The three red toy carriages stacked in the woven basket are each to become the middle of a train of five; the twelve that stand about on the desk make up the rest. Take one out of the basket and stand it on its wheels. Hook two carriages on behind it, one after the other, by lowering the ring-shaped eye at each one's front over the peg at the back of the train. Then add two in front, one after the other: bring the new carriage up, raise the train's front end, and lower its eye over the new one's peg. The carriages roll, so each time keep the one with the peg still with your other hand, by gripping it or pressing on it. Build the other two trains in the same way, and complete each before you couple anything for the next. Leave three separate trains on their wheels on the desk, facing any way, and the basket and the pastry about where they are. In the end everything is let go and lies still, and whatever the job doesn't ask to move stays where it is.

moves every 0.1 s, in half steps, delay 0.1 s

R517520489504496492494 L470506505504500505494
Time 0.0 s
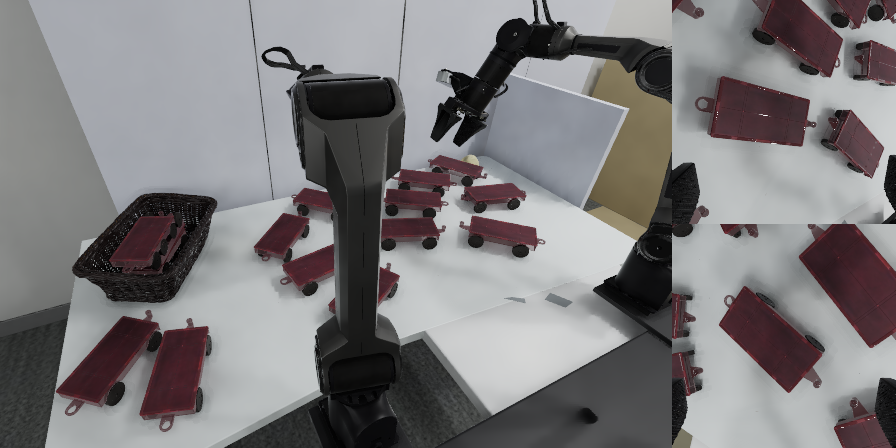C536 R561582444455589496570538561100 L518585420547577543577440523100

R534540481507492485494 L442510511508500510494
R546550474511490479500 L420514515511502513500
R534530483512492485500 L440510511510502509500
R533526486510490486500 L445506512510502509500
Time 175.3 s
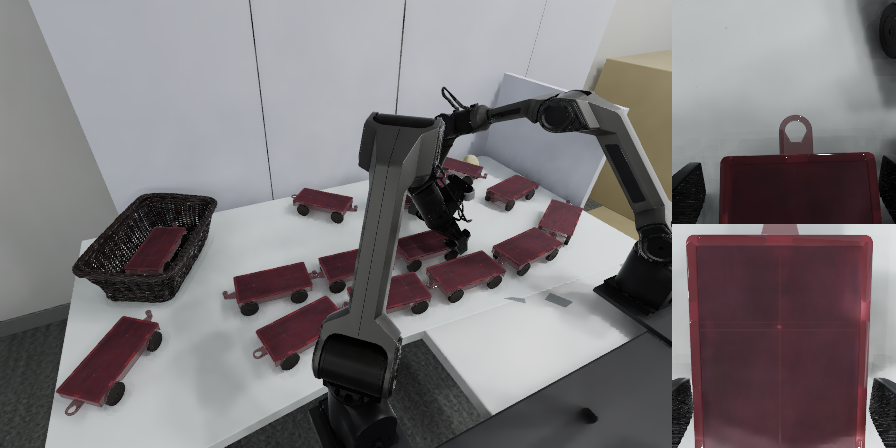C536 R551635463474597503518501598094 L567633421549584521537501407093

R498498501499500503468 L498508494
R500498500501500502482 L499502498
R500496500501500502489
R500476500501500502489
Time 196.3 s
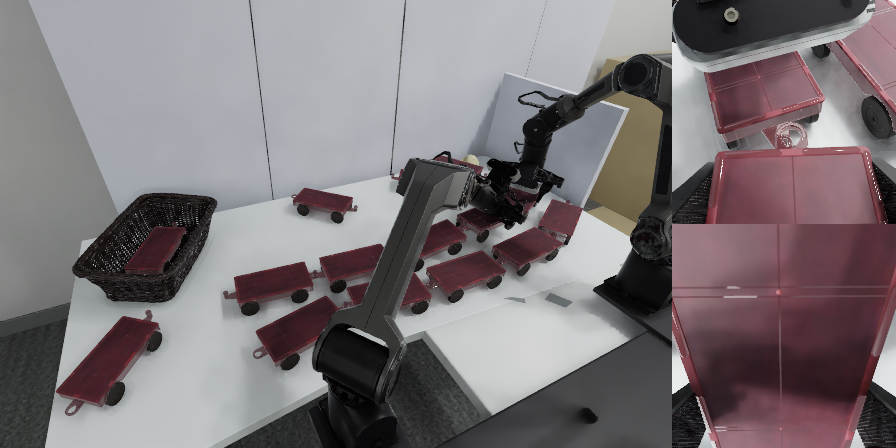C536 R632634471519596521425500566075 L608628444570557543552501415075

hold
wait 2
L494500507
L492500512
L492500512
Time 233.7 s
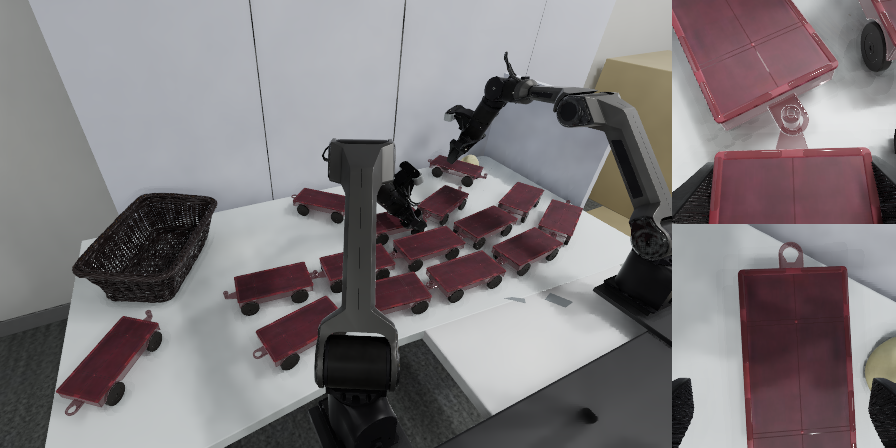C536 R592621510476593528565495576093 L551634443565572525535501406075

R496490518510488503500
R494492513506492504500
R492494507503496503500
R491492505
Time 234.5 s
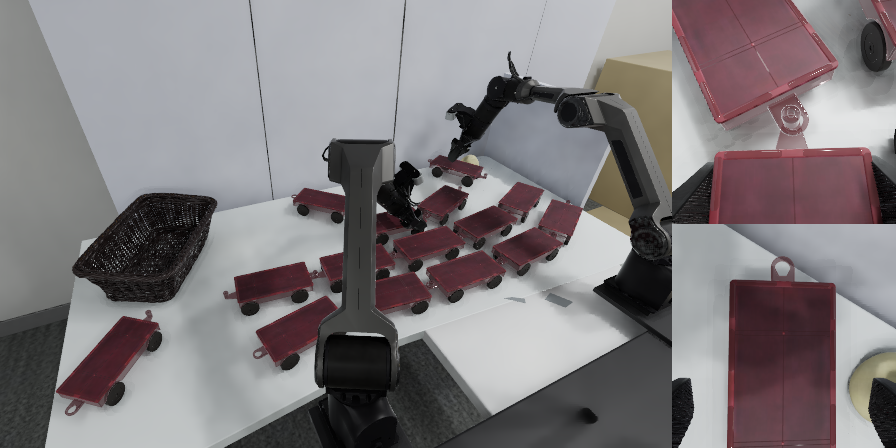C536 R593620512473591530561492579093 L551634443565572525535501406075

hold
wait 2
R503518501
R503536503
R503548503
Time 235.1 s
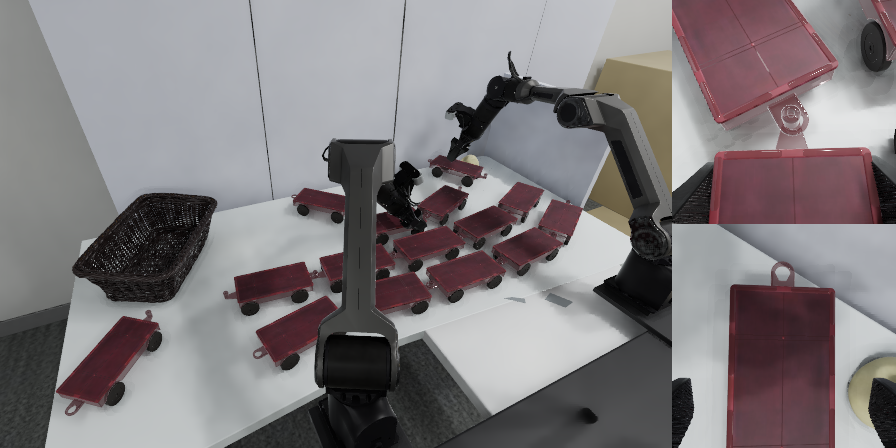C536 R592620513472591531560492579093 L551634443565572525535501406075

R505554502
R506556504
R507554506
R507552506
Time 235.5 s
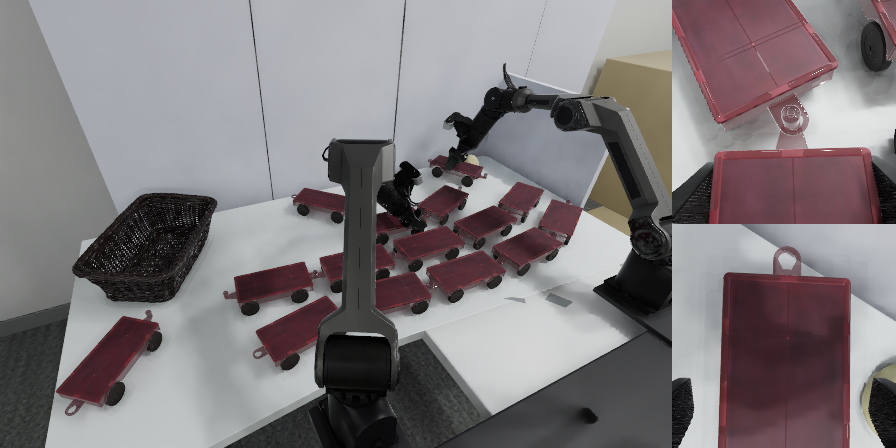C536 R592628513472591530560492580093 L551634443565572525535501406075

R508550504
R507534502
R507518502
R504508500
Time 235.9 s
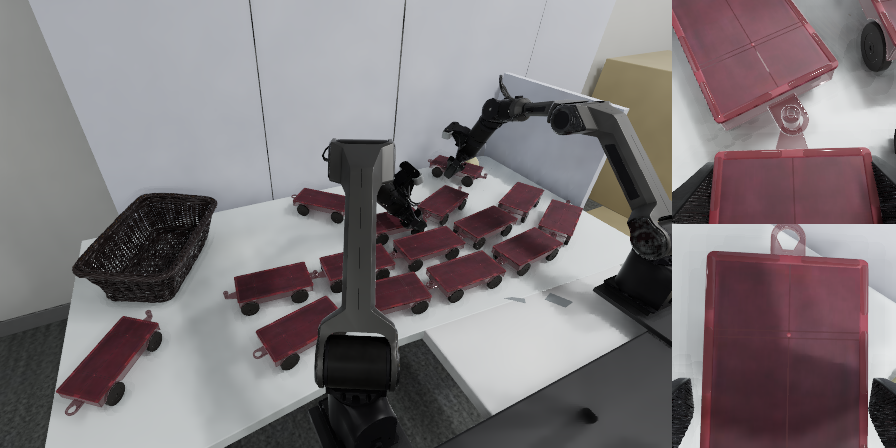C536 R592635513472591530560492580093 L551634443565572525535501406075

R503504501
R503502501500504500469
R504500500500504500469
R504498499500502500483
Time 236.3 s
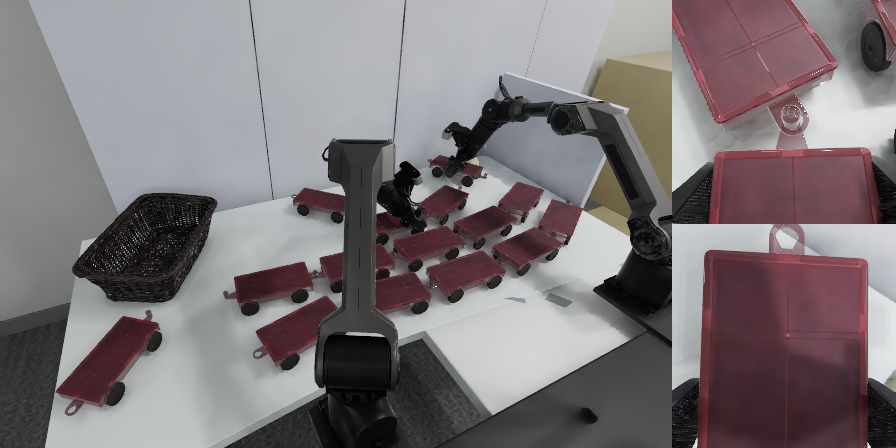C536 R593635514472591530560492580077 L551634443565572525535501406075

R504496499500502500489
R503478497500502500489
R503458497500502500489
R507442491500494500490
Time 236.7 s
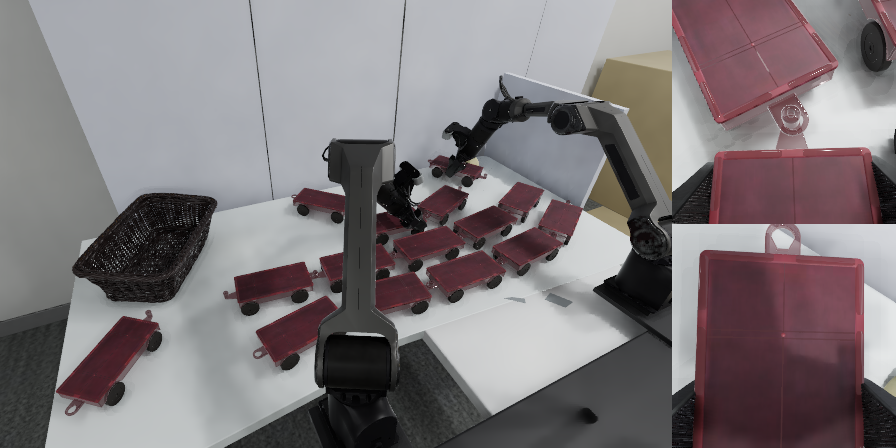C536 R593635513472591530560492579074 L551634443565572525535501406075

R512430485502484499490
R519442476504470499490
R524460466504458499490
R526480456502452499490
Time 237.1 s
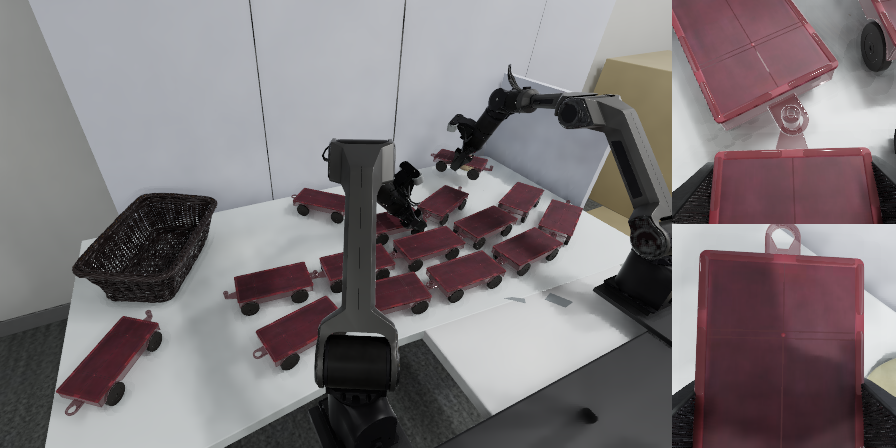C536 R595628511469591528552492585074 L551634443565572525535501406075

R527490452500450500490
R525490452500450500490
R522486451500448500490
R521486452502448499490
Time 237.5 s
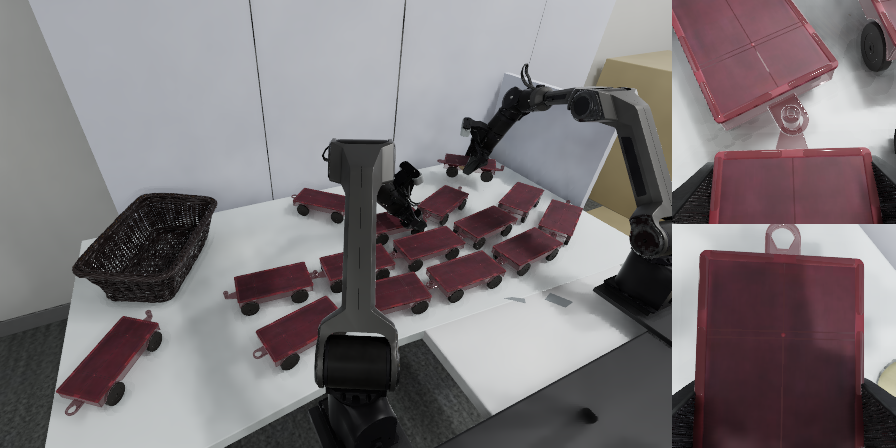C536 R600628504463591518527492596074 L551634443565572525535501406075

R520486450500448500490
R516500458500458500490
R512510468500470500490
R504510477501480502490
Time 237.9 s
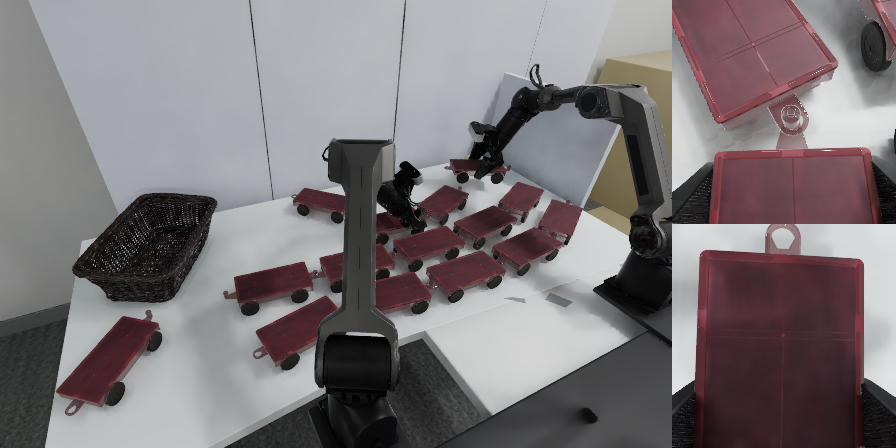C536 R603629498460591509502491600074 L551634443565572525535501406075

R501510487499490503490
R500510494
R499512496
R498516494
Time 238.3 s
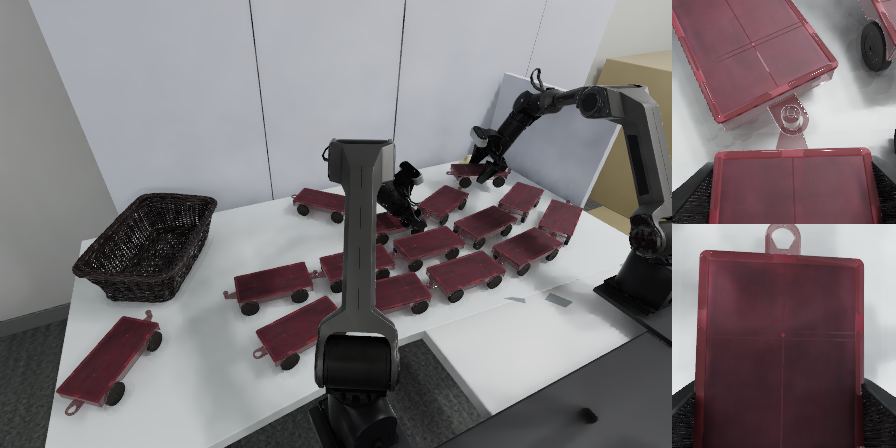C536 R604631496459591506496491600074 L551634443565572525535501406075

R499518496
R499516496
R499514498
R499508498
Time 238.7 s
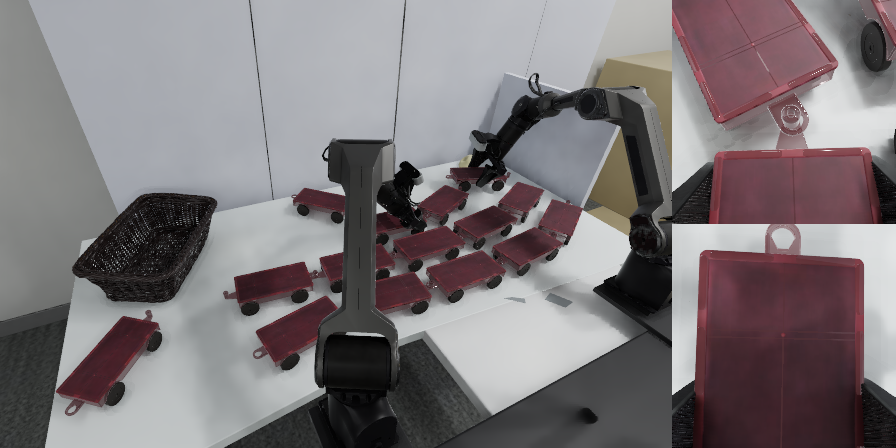C536 R604634496459591506496491600074 L551634443565572525535501406075

R499504498
hold
hold
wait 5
R499496498500498500521 L500498500500500500520
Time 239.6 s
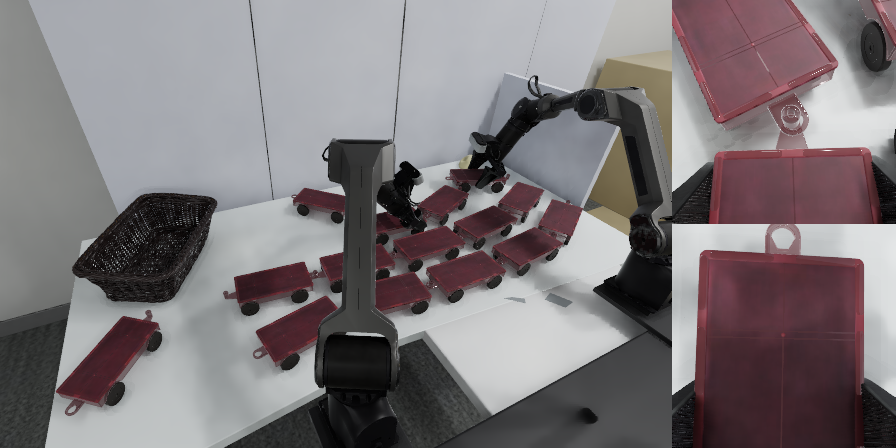C536 R604635496459591506496492600074 L551634443565572525535501406075

R499494498500498500521 L500496500500500500520
R499476498500500500514 L500474500501500502513
R500458496 L499456498
R500442494 L503444503500500500500
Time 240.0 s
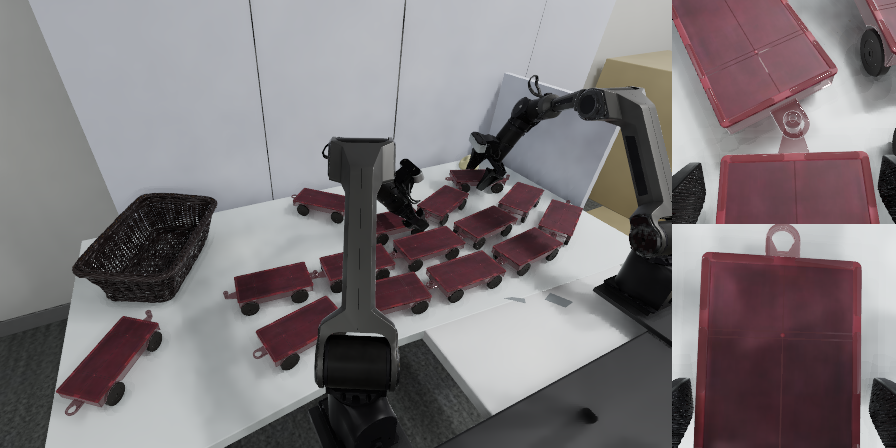C536 R604634496459591506496491600093 L551631443565572525535502406093

R502436493 L508438505501498497500
R502444493498498490500 L525454521504492494500
R504452492497498482500 L538472535509486490500
R507468489499500468506 L553486544511480490500
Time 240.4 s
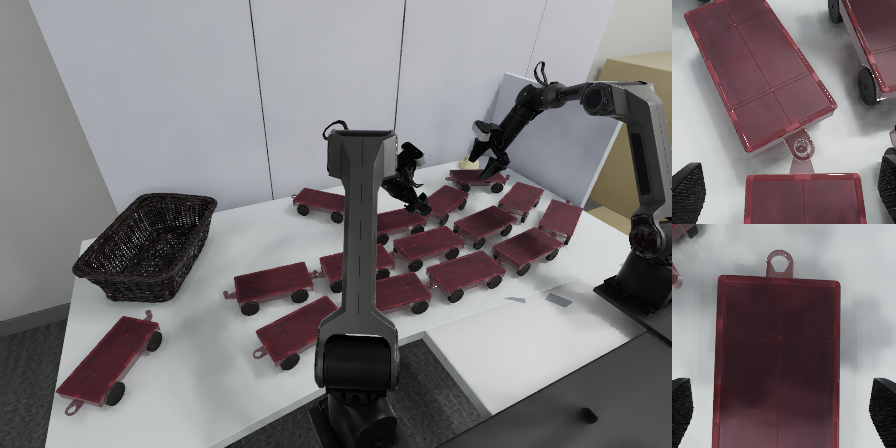C536 R604625495460591506496491600094 L552621445566570528536503407093

R505478485500500460506 L557494551512476487500
R508486488503504456500 L556500554512476485500
R512486491507506455500 L554506555512476485500
R514486497511510455500 L554506555509474484500
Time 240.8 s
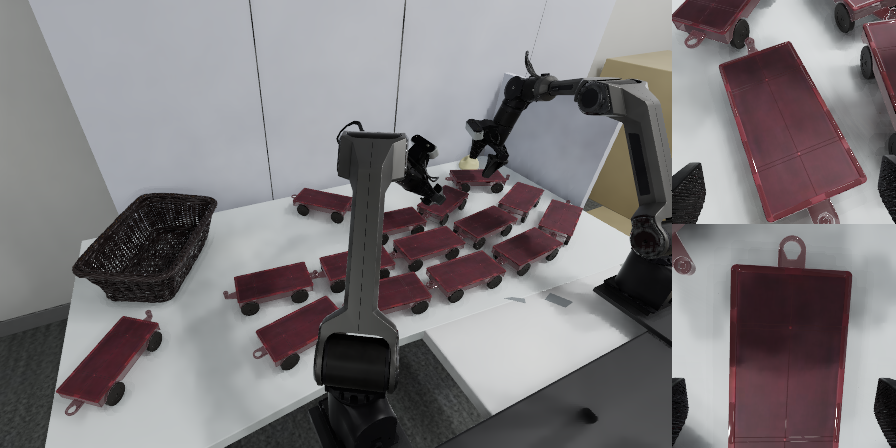C536 R605623493479598506494492600099 L561618453566563541547507412093

R513484501516510456500 L555504552509474484500
R515484505518514457500 L555504550509474484500
R515484505520514461500 L552504547507476485500
R512488504515512471500 L534508534505482490500
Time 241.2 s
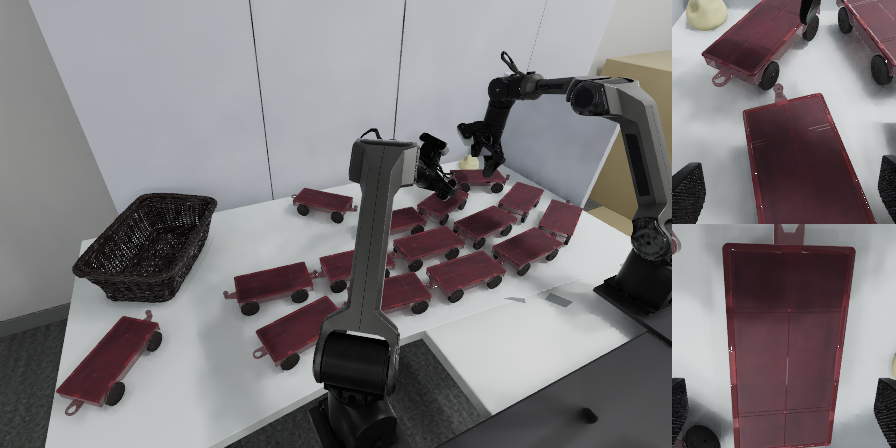C536 R606621493502599514496486599099 L570618461566554553559507420093

R510492503509506484500 L529508528503484490500
R507492502504504492500 L527508526503486490500
R506494500 L526508524502486493500
R504494500 L525510521502488493500
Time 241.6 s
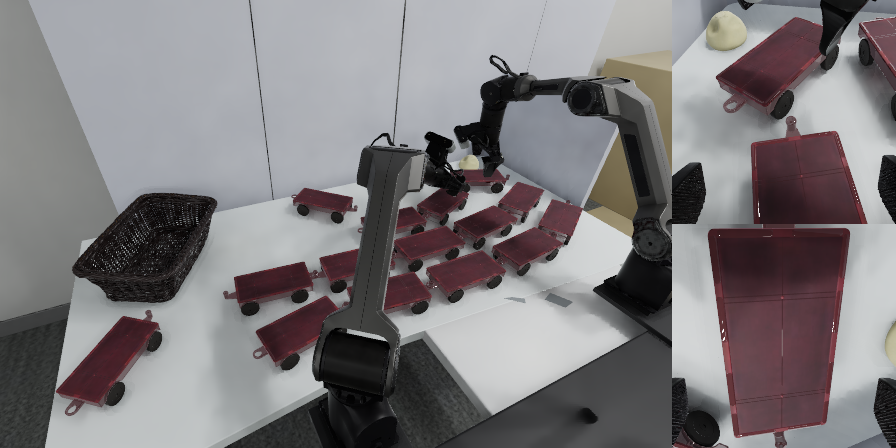C536 R606621493511598518498482598099 L575617466564548560566505425093

R504494500 L521512516500490494500
R502494499 L518512515500490494500
R500494500 L516512513500492496500
R500496500 L515512512500492496500
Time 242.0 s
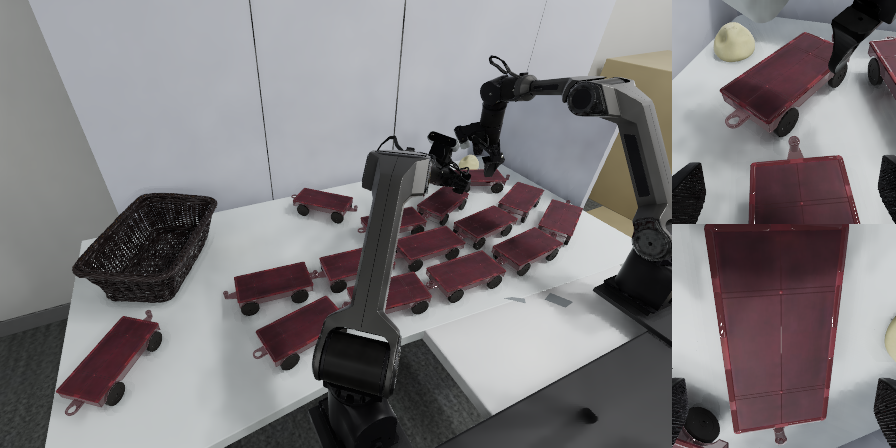C536 R607621493512598518499482598099 L578616468563545564570503429093

L517512511499492496500
R498496501 L516512509499494498500
L511512507
L508514504
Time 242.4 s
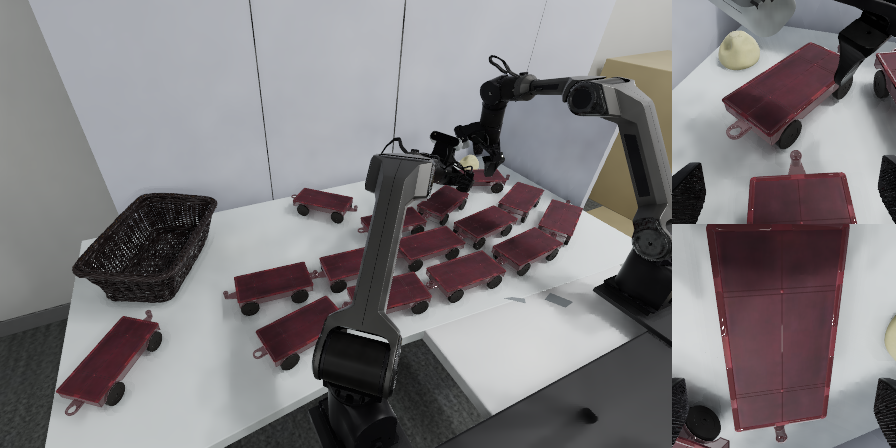C536 R607620493513597518499482598099 L580616470562543566572503431093

L505516502
L503518501
L504518499
L504518499
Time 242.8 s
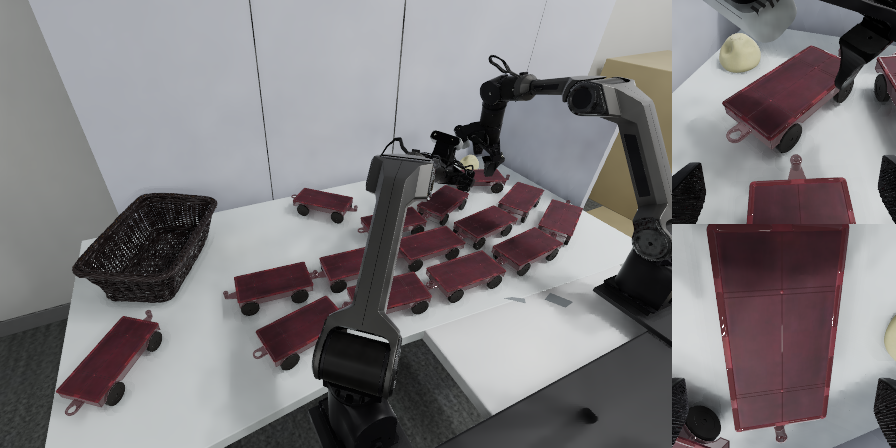C536 R607620493513597518499482598099 L580616471562542566572502431093

L502514499
L502508499
hold
hold
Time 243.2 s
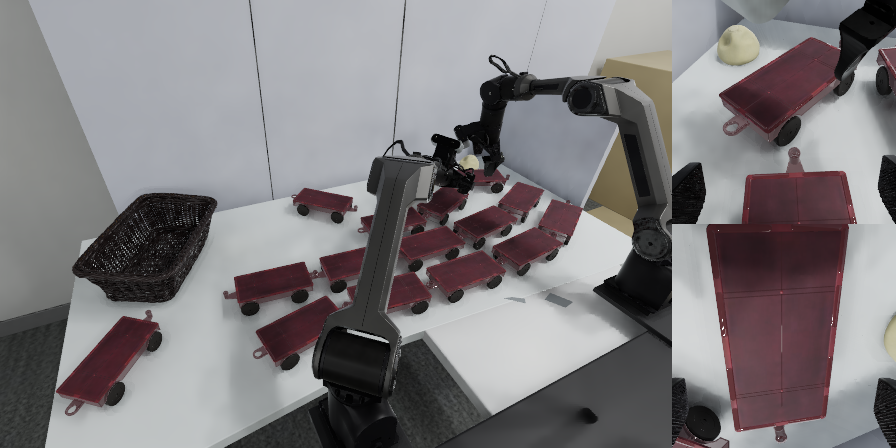C536 R607620493513597519499481598099 L580618470561544566573502431093

hold
R500522504 L510514509
R497544510 L520532518
R498562511 L521538518
R499578513 L519538512
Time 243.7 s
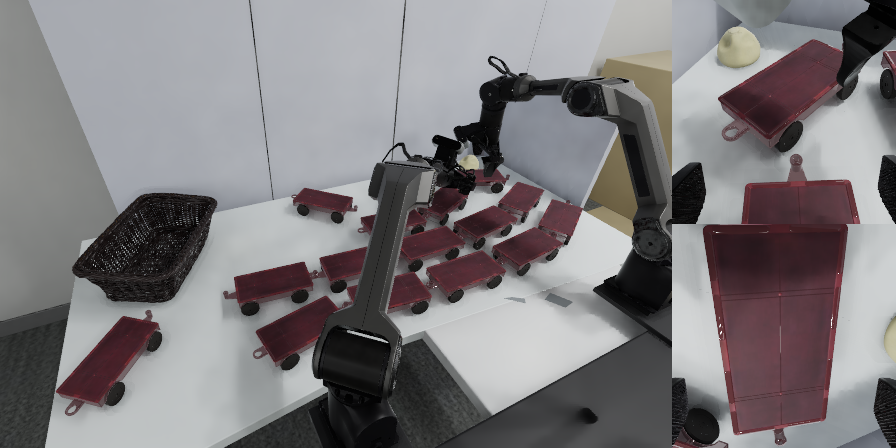C536 R607622494513597519499481598099 L582620472561543567573502432093

R502580512 L512540508
R503576509 L507542506
R504554505 L501548504
R503534503 L501550502
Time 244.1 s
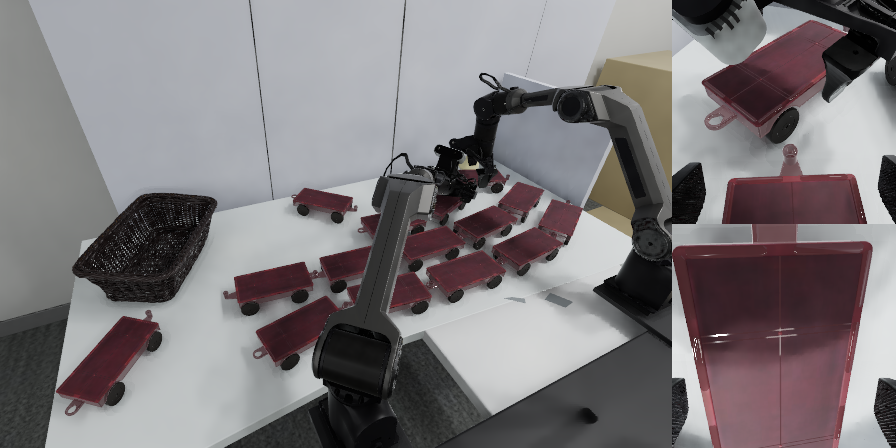C536 R606632496513597519498481598099 L584628474561544566573502431093

R505522502 L501532502
R504518500 L499512503
R504518500 L498506501
R505518502 L498506501
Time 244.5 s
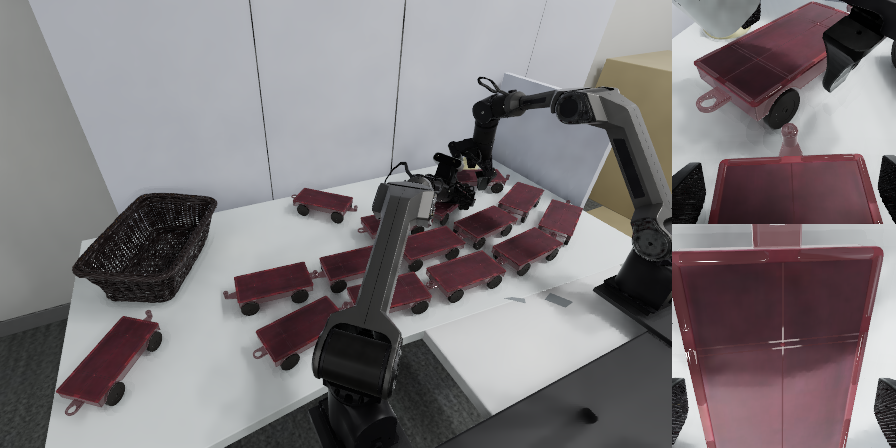C536 R606633496513597519498481598099 L585632474561543566573502431093

R506514500499502498463 L498506501
R506506498499502498463 L498506501
R503500497500500500478 L497506499
R501496497500500500489 L497506499
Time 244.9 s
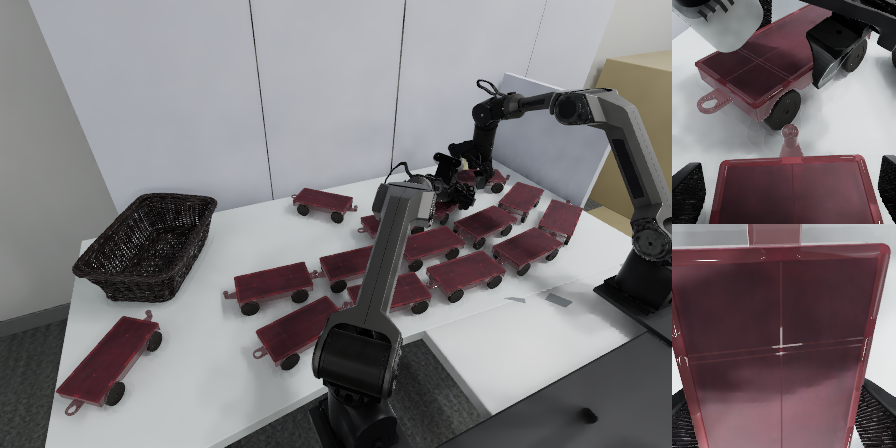C536 R606635496513597519499481598074 L585632474561543566573502431093

R501478497500500500489 L497504499
R500460496500500500489 L497504499
R500442496500492500490
R497424497500486500490 L497504499
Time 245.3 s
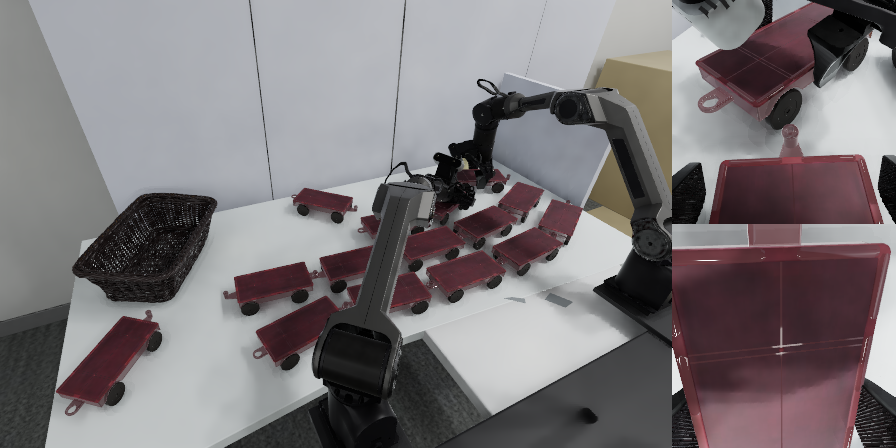C536 R606634496513597518499482598074 L585632474561543566573502431093

R493432498501470502490 L497502499497500499469
R490448497501460502490 L499504498497500499469
R490464495501454502490 L499504498500500500482
R491474493501452502490 L499502498500500500488
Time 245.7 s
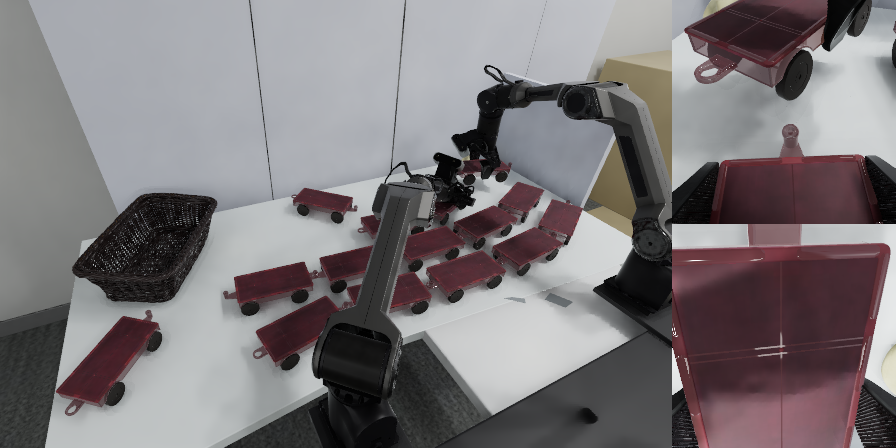C536 R606626495511597520483482597074 L585632474561543566573502431075

R490474495503450503490 L499502498498500501488
R488472496503450503490 L500502500498500501488
R487470499503450503490
R487472499503450503490
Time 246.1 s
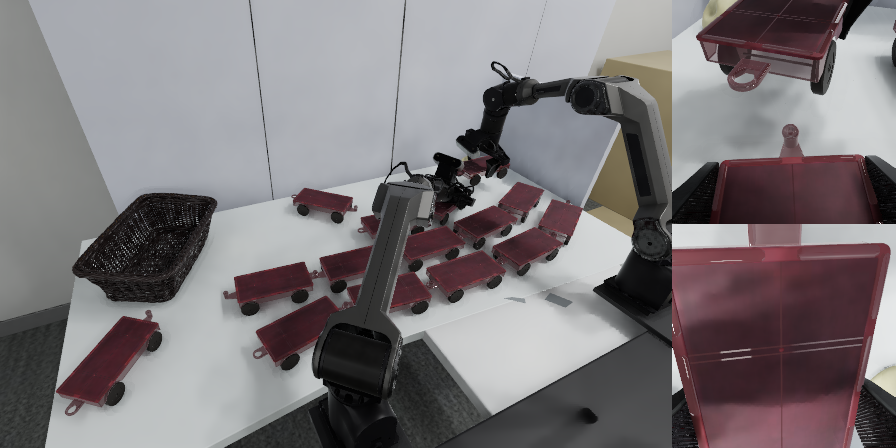C536 R606624494506598521458483589074 L584632474561543566573502431075

R489482498503452503490
R489492498503456503490
R489502500503472503490
R492504501503484503490
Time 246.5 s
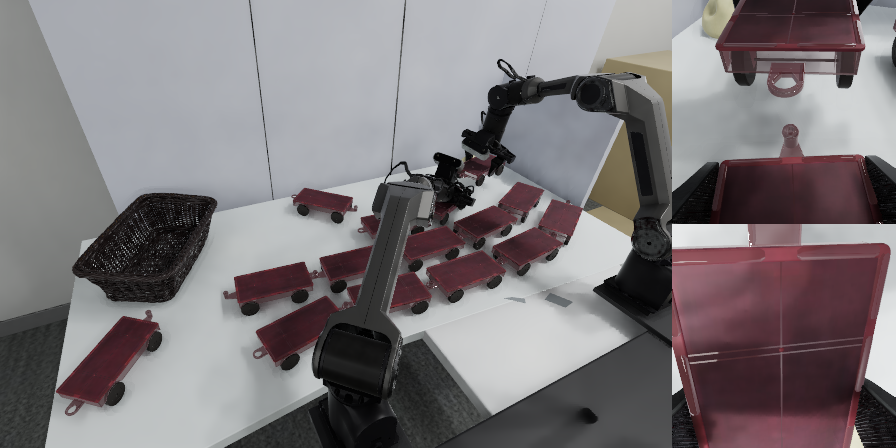C536 R605624493500598521437483576074 L584632474561544566573502431075

R492504503503494503490
R494502502
R494504502
R494510500
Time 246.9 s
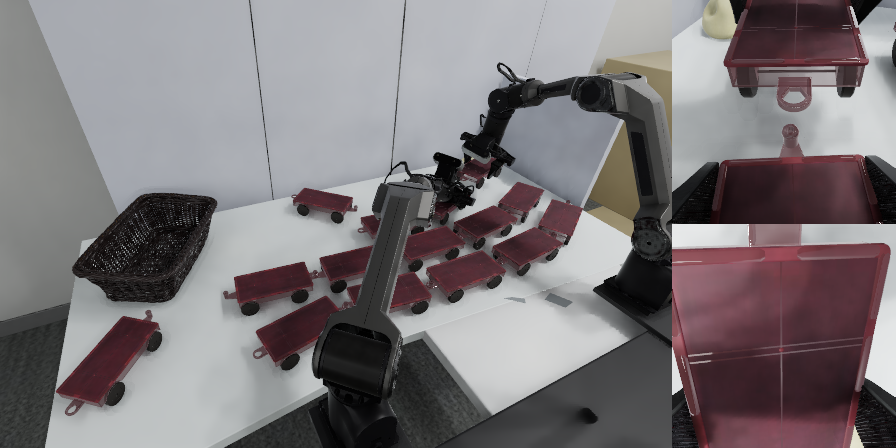C536 R604626493499597522434482573074 L584632474561544566573502431075

R494510500
R496506500
R496500501
R496496501
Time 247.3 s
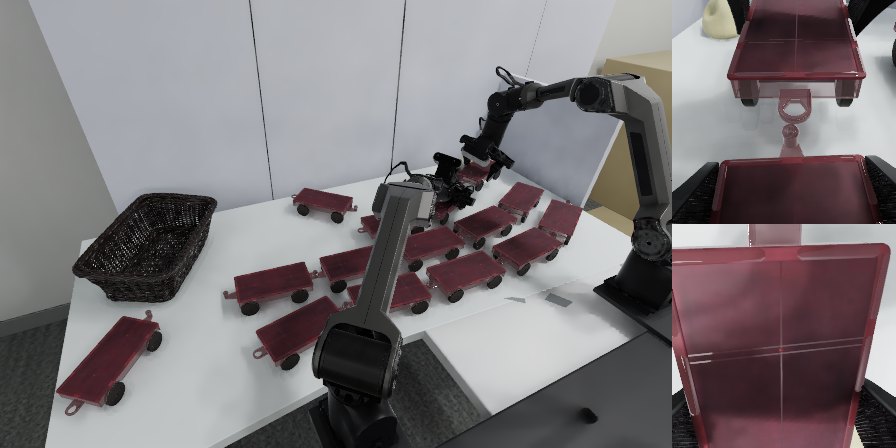C536 R604628493498597523434482573074 L584632474561543566573502431075

R496496501
R496496501
R496496501
R496496501
R496496501
R496496501
R498496501
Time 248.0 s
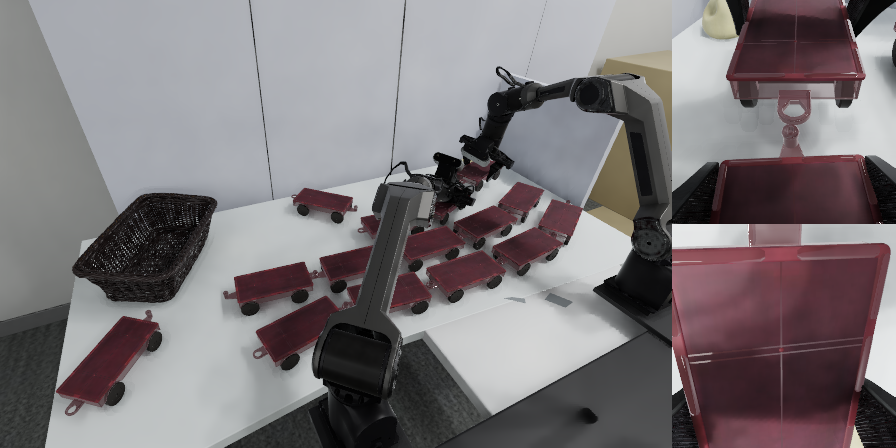C536 R604628493498597522434482573074 L584632474561543566573502431075

R498496501
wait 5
R499500503
R498504505
R497506503
R497510503
R499514503
R501516502
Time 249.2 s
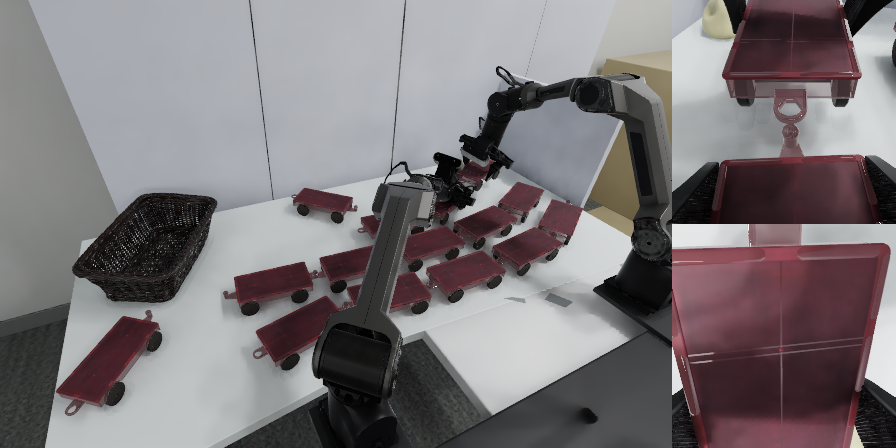C536 R604628494497597523434481573074 L585632474561543566573502431075

R500518500
R501520497
R501520497
R503522497
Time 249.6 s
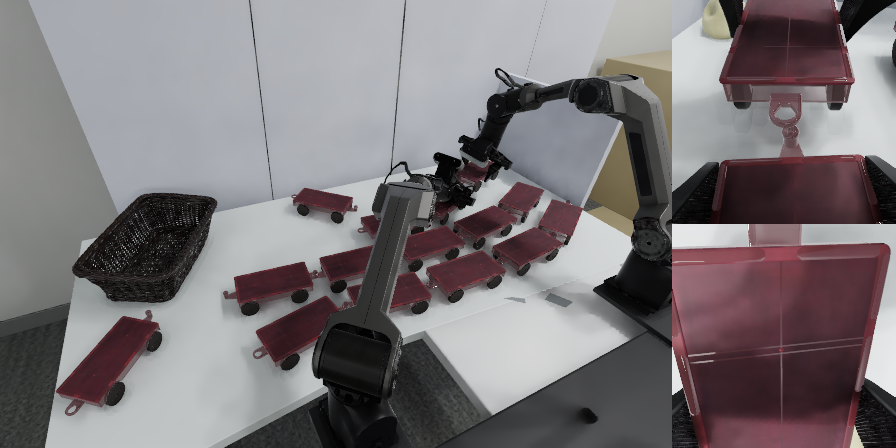C536 R603629495497597524434480573074 L585632474561543566573502431075

R504524494
R504526494
R504528494
R504528494
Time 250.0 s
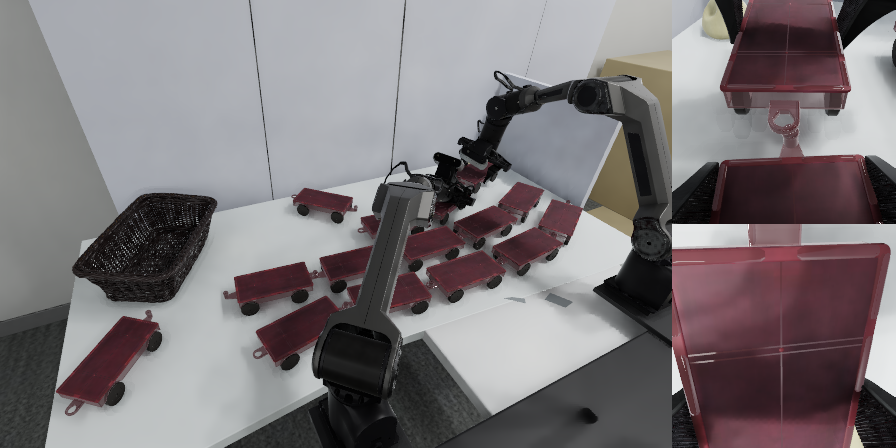C536 R603630495497597524434480572074 L585632474561543566573502431075

R504524494
R504520494
R504516494
R504516494
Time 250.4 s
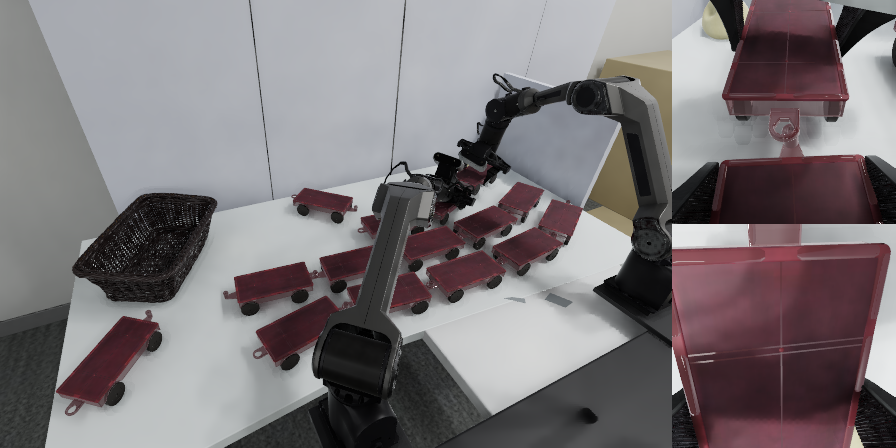C536 R603632495497597524434480572074 L585632474561543566573502431075

R504516494
R504516494
R504514494
R504514494
R502514495
R502512495
R502510495
R502508495
R502508495
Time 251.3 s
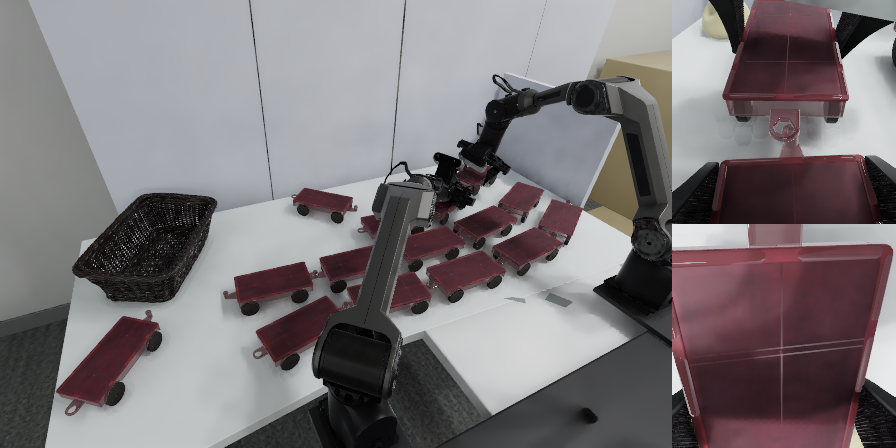C536 R603632495497597524434480573074 L585632474561543566573502431075

R502506495
R500502496
hold
hold
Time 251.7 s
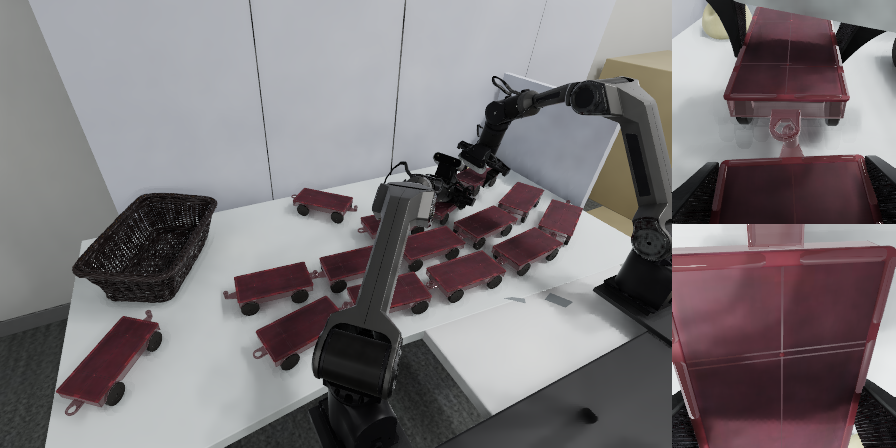C536 R603633494497597524435480573074 L585632474561543566573502431075

hold
R499476498503498490490
R499452496506498481490
R499450496505498483490
R494450502505500492490
R495456504
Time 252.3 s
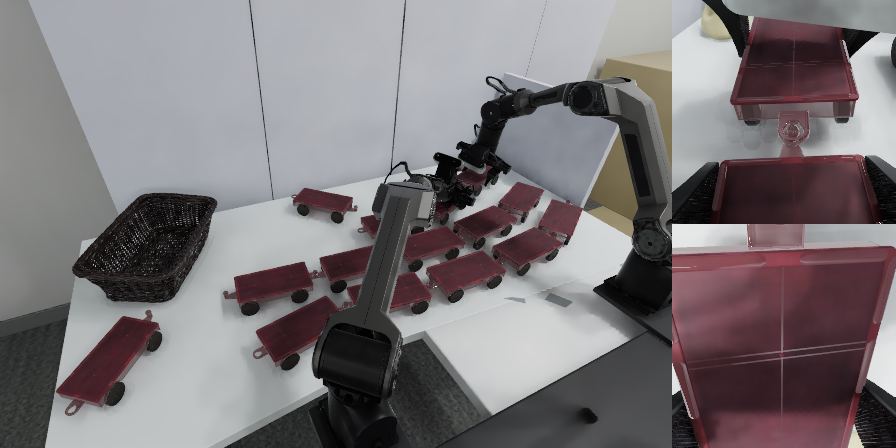C536 R604632493505597523433486573074 L585632474561543566573502431075

R494456513509500501490
R492458518510500503490
R490458519512500504490
R491462521512502504490
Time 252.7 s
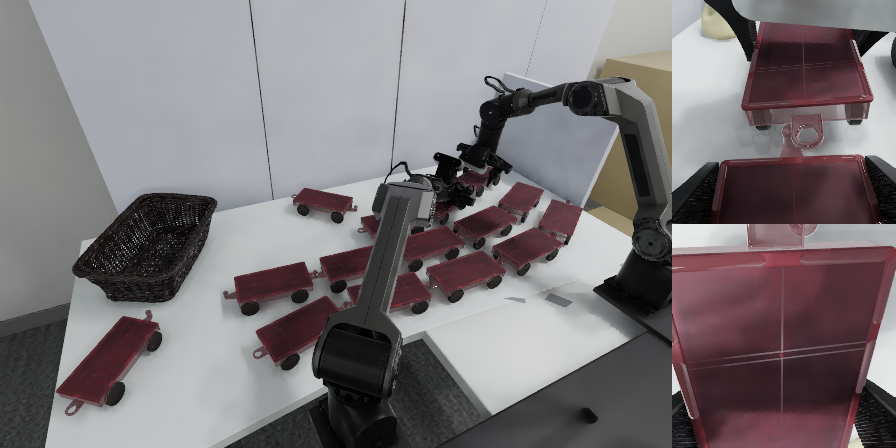C536 R605632491507598521432489573074 L585632474561543566573502431075

R491470521512502504490
R492476518510502505490
R493480515510502503490
R493484515508502504490
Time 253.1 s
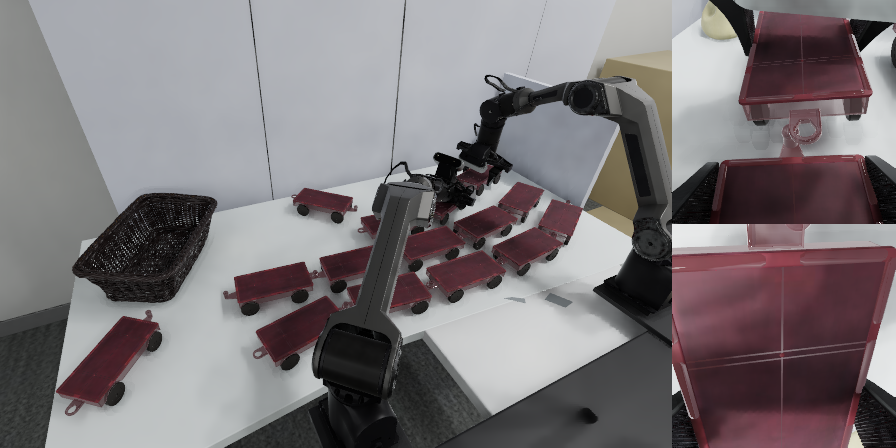C536 R605631492507597522432488572074 L585632474561543566573502431075

R493484515508500505490
R490482514508500505490
R492484514508500504490
R493484511508502504490
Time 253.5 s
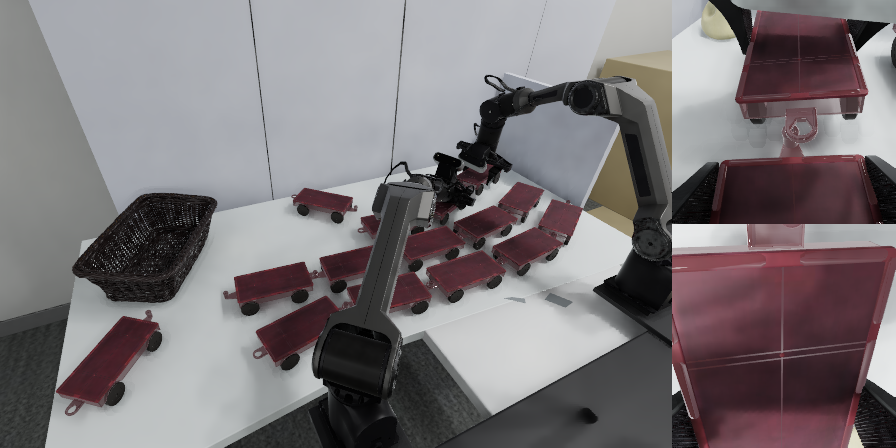C536 R604631492507597523432488572074 L585632474561543566573502431075

R493484511506502504490
R493486511506502504490
R496486508
R496488506
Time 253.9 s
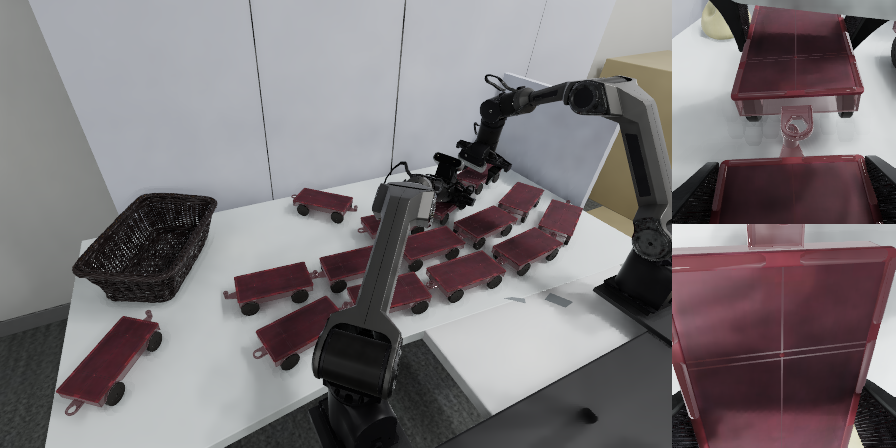C536 R604630493506597524432486572074 L585632474561543566573502431075

R498492505
R499498503
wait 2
R503502503
R506504504
R506504504
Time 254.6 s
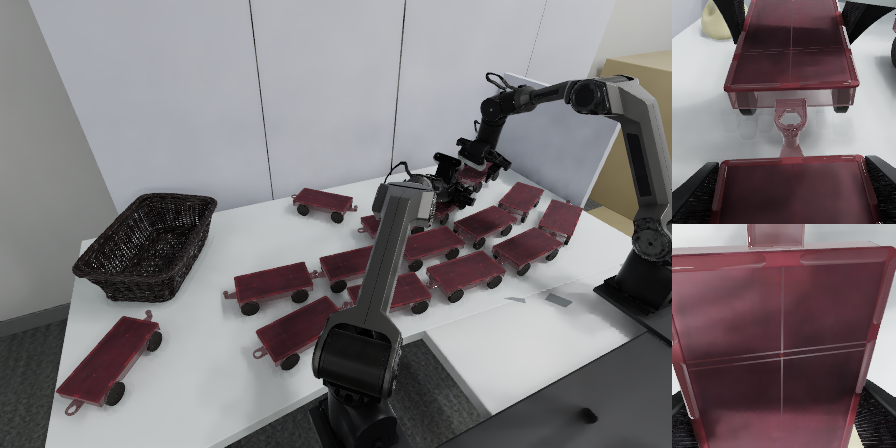C536 R604629494505597526433484572074 L585632474561543566573502431075

R503504503
R504508500
R504512500
R504512500
R506512498
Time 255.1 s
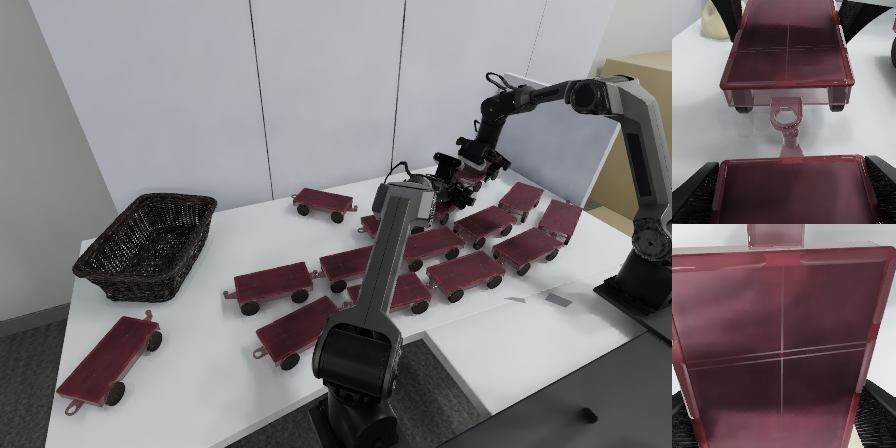C536 R603629494504596527433483572074 L585632474561543566573502431075

R505512496
R505512496
R507512495
R505512496
R505512496
R504512494
R503508497
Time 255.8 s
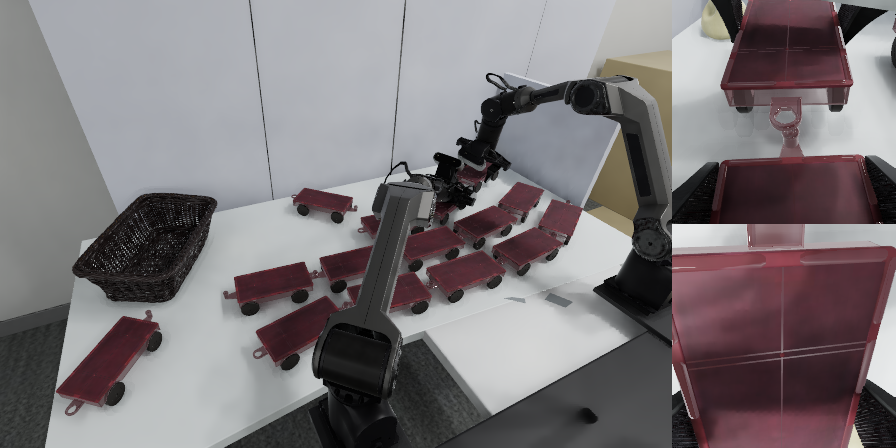C536 R604630494504596526433483572074 L585632474561543566573502431075

R501504497
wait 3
R499500498
R499500496
hold
